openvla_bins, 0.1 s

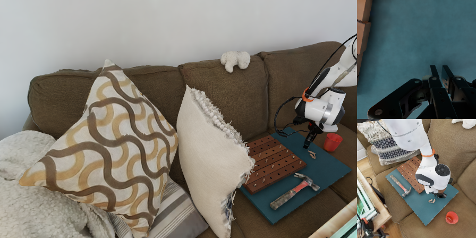R 689 144 1202, -4 79 61, 69 -42 59, 13. Camera 880, 5 -80 -60

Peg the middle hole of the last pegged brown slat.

128 129 129 128 128 128 37
